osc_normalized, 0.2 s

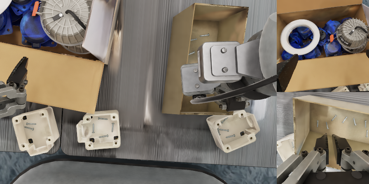R 296 -108 96, -12 5 -99, 98 19 -11, 12. L 311 208 250, 57 -9 -81, -14 -99 1, 100. Camera 299 39 724, -5 -5 -100, 11 -99 4

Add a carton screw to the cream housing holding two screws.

[-0.021, 0.008, -0.193, 0.000, -0.001, 0.005, 0.76, 0.000, 0.000, 0.000, 0.000, 0.000, 0.000, -1.00]
